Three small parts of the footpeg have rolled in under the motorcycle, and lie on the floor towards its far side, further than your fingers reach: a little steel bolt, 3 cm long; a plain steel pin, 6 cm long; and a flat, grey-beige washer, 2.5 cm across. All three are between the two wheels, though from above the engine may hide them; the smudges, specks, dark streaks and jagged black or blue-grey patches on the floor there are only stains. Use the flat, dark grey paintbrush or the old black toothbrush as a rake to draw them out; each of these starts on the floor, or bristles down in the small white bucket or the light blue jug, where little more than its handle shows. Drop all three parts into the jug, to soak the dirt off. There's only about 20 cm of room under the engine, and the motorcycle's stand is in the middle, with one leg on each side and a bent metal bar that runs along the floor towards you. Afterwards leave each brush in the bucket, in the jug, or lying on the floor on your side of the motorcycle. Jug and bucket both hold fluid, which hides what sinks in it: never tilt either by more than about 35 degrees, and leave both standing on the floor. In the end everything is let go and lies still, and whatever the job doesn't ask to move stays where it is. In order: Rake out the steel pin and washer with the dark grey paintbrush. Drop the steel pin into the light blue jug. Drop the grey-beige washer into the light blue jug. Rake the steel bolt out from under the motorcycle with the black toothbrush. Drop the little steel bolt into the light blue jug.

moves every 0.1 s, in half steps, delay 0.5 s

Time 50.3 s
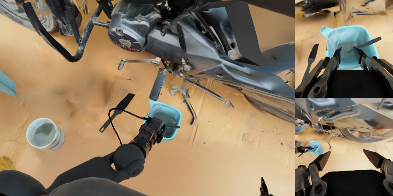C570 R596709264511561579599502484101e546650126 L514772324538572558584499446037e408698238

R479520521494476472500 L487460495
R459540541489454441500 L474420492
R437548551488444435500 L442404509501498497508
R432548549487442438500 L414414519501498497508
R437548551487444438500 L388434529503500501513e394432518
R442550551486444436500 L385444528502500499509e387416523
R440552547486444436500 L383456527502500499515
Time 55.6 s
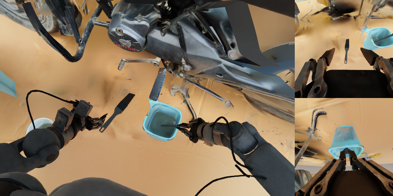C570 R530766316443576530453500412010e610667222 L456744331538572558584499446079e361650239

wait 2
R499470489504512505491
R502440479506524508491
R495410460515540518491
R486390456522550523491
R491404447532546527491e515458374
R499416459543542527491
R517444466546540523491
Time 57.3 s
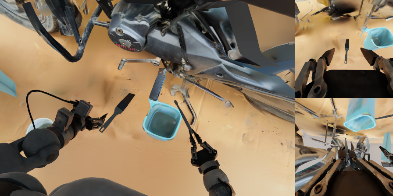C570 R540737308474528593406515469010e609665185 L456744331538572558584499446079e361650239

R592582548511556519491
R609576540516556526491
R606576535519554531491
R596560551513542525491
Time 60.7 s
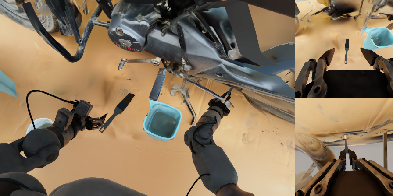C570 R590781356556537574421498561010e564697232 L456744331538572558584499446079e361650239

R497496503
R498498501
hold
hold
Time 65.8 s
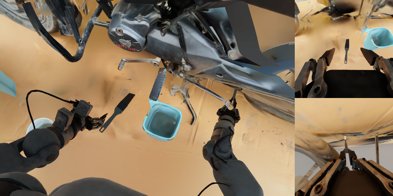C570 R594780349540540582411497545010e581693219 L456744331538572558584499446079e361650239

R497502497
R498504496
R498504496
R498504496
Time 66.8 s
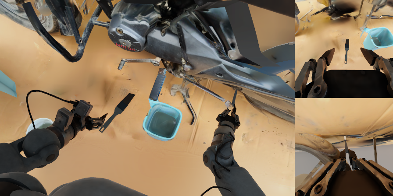C570 R593779343539543581411496545010e585692214 L456744331538572558584499446079e361650239

R479498498500502504491
R467496500
R459498501
R473490504504498498491
R492482506507498497491
R507490525509498496491
R507504545509498496491
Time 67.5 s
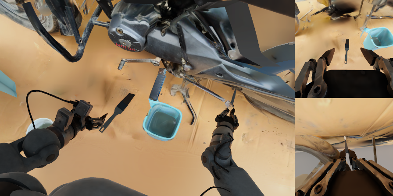C570 R591779342539544581411495546010e584692213 L456744331538572558584499446079e361650239

R505512540500498500491
R504514522490500502491
R506506508494500501491
R503494507
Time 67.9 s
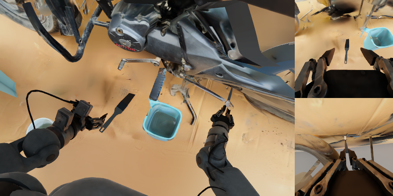C570 R587777344539541582411494545010e583693214 L456744331538572558584499446079e361650239

R502496504
R502498504
R502498504
R502498504
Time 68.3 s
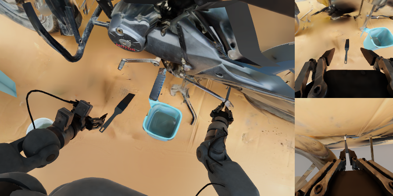C570 R587780349538543582411495544010e581694218 L456744331538572558584499446079e361650239

R500496504
R500496504
R499498503
R501498502
hold
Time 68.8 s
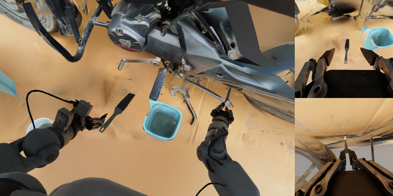C570 R587780349538543582411495545010e581693219 L456744331538572558584499446079e361650239

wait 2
R494500501498504501491
R487500501498508501491
R478500506498510501491
R478500506498510501491
R482500495498508501491
R486500484498506501491
R482500475
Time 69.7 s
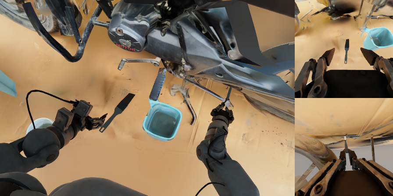C570 R587779349540543581411495546010e580694219 L456744331538572558584499446079e361650239

R478498471495500502491
R478498466495500502491
R477496464495500504491
R472498462495498504491
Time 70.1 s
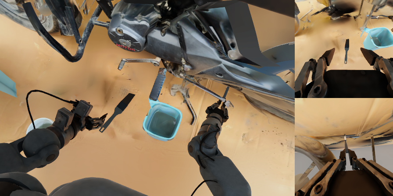C570 R584779350545544578415495552010e576695221 L456744331538572558584499446079e361650239

R474496462493500503491
R480498476
R487500491
R498504495
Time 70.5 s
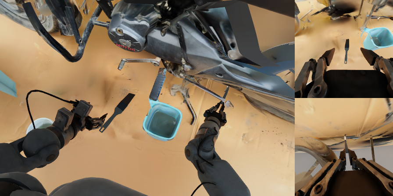C570 R581778345545546576415496553010e577695217 L456744331538572558584499446079e361650239

R499504494
R498504495
R497502497
hold
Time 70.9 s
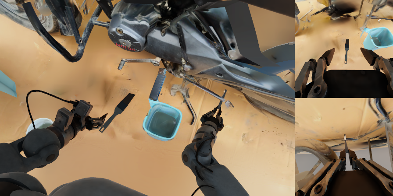C570 R577777340544549575415496553010e579695214 L456744331538572558584499446079e361650239

hold
hold
R492500488
R487498477499498503491
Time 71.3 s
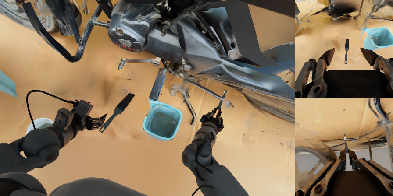C570 R577777339544550575415496553010e579695213 L456744331538572558584499446079e361650239

R481498467
R482494464498500501491
R474494462496500502491
R474494462
R474494463497498503491
R476496462
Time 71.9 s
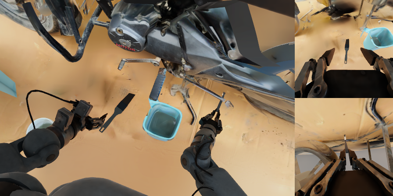C570 R575777336544551574415496553010e579695211 L456744331538572558584499446079e361650239

R486496480
R493498494
R501496502
R502496504
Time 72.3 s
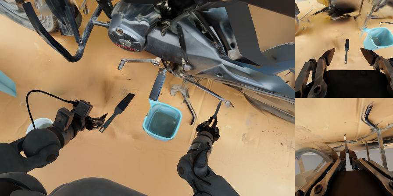C570 R571776328543553573415496553010e580694206 L456744331538572558584499446079e361650239

R503496503
R503498503
hold
hold
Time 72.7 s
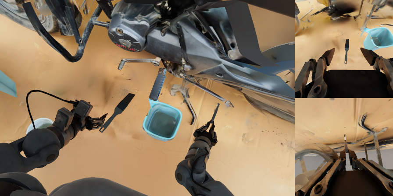C570 R568776324542554573415495552010e582694203 L456744331538572558584499446079e361650239

R516476482498498501491
R531456462497496499491
R536468415497490499491
R523490382496482500491
R523510358493480499491
R518510362494480501491
R503534400490488502491
R488560440487496506491e491498476
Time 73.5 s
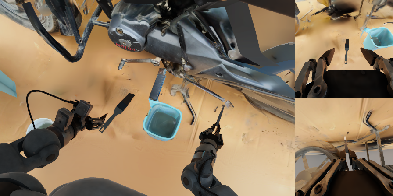C570 R573771319541554574414497550010e588689197 L456744331538572558584499446079e361650239

R475570459484498509491e479516488
R483576448479500507491
R485578452477500508491
R484578457477500508491
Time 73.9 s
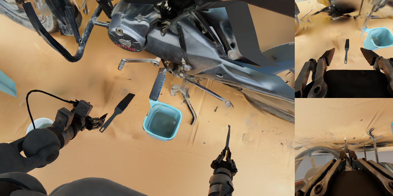C570 R579772293532556576408499540010e599676182 L456744331538572558584499446079e361650239

R489572466479500507491
R491566476481500507491
R496540486490500502525
R498516492496500502525
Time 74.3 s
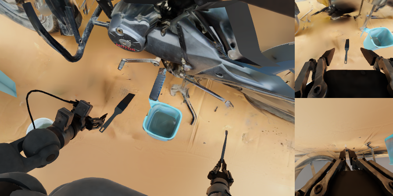C570 R575785285528566570408499538010e597676179 L456744331538572558584499446079e361650239

R498506495498500501521
R497502497498500501506
hold
hold
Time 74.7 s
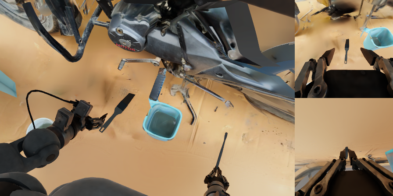C570 R573797279525576560408499539011e595679181 L456744331538572558584499446079e361650239

hold
hold
hold
hold
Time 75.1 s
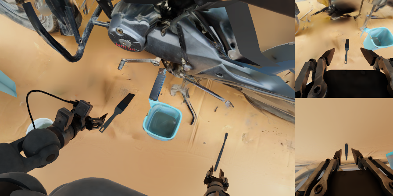C570 R573799278524577560408499539034e595679181 L456744331538572558584499446079e361650239

hold
R498470519
R495440537500502500500
R489448591504508500500
R486474627504512500500
R484488642503514501500
R496492636502516499500
R498494635502514499500
R500498634501514497500
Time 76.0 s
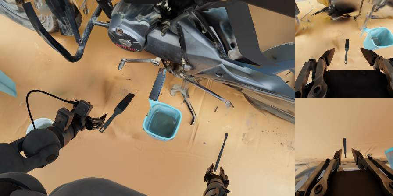C570 R572793283525577558408500540034e595680184 L456744331538572558584499446079e361650239

R520504616501512497500e450528589
R533512597500508500500
R556522573
R560522569
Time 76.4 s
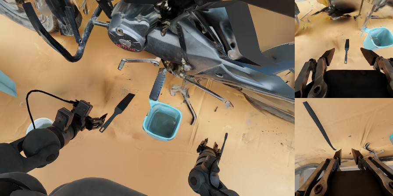C570 R568790309530577556412498548034e587690199 L456744331538572558584499446079e361650239

R543516537
R522508510
R503506497
hold
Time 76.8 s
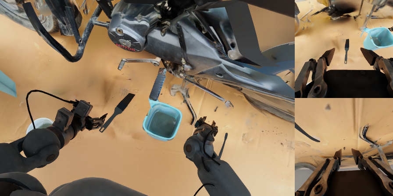C570 R570791332533577555415498553034e578695216 L456744331538572558584499446079e361650239

hold
hold
hold
hold
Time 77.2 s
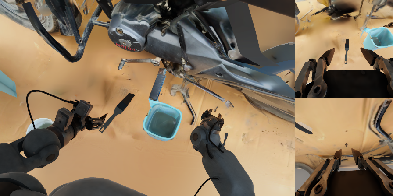C570 R577793339534576555416499554034e577695222 L456744331538572558584499446079e361650239

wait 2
R510514517
R519528533
R526528532
R523526522
R513526509
R508520507
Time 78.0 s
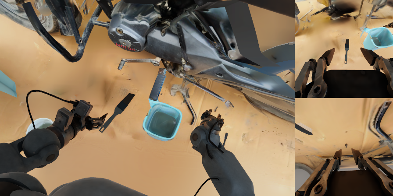C570 R576794339534577554416498554034e577695223 L456744331538572558584499446079e361650239

R506510504499500498466
R503502503499500498466
R502502499499500498477
R500500500500498500491
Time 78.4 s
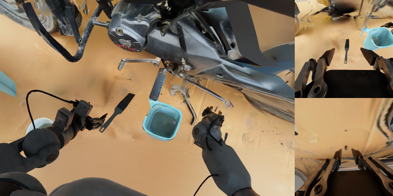C570 R579800344533577554416498554034e574695229 L456744331538572558584499446079e361650239

R500500500500498500491
R500500500499498498491
hold
hold
